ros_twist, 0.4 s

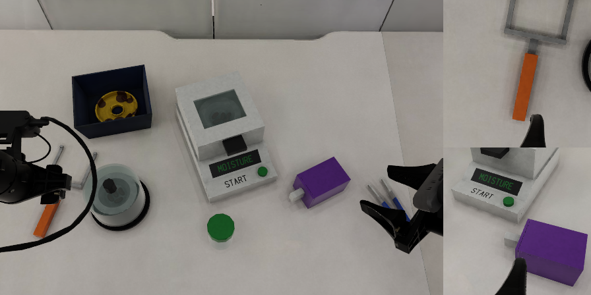R 250 -228 140, 58 65 -50, 75 -66 0, 68. L 247 289 133, 23 -2 -97, 1 -100 2, 59. Camera 3 7 713, 49 1 -87, 1 -100 0

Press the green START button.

right_twist: {linear: {x: 0.000, y: 0.000, z: 0.000}, angular: {x: 0.00, y: 0.00, z: 0.00}}
right_gripper: {position: 0.068}
left_twist: {linear: {x: 0.000, y: 0.010, z: -0.004}, angular: {x: 0.02, y: 0.03, z: 0.01}}
left_gripper: {position: 0.060}
